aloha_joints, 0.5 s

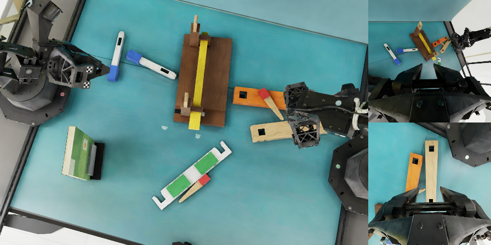R joints -12 -7 43 -10 66 149, 79 -247 88, 13 -21 -97, -91 -40 -3, 63. L joints -25 -46 44 44 67 -106, 30 222 283, 41 -64 -65, -41 -77 50, 33. Camera -206 -21 979, 23 6 -97, 26 -97 0
[-0.431, -0.811, 0.769, 0.771, 1.173, -1.856, 0.51, -0.203, -0.125, 0.742, -0.169, 1.151, 2.592, 0.98]

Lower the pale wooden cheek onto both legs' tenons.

[-0.434, -0.811, 0.769, 0.771, 1.173, -1.859, 0.53, -0.213, -0.077, 0.774, -0.155, 1.101, 2.613, 0.99]
